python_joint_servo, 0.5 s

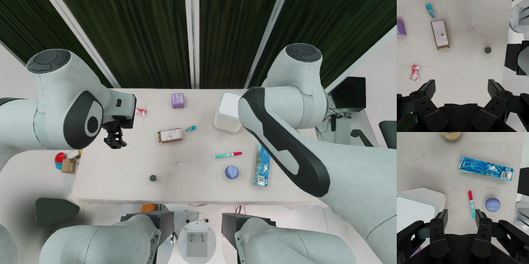R joints 2 -24 4 -145 1 121 50, 401 -206 275, -1 -1 -100, -100 -1 1, 47. L joints 0 -41 1 -153 0 113 44, 337 256 313, 2 -2 -100, -100 -3 -2, 85. Camera 109 2 873, 39 1 -92, 3 -100 0
right.servo_j([0.041, -0.413, 0.074, -2.539, 0.021, 2.114, 0.875])
right.gripper.move(0.047)
left.servo_j([0.006, -0.708, 0.017, -2.663, -0.007, 1.974, 0.775])
left.gripper.move(0.085)

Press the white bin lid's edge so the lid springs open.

right.servo_j([0.059, -0.176, 0.119, -2.373, 0.024, 2.195, 0.948])
right.gripper.move(0.009)
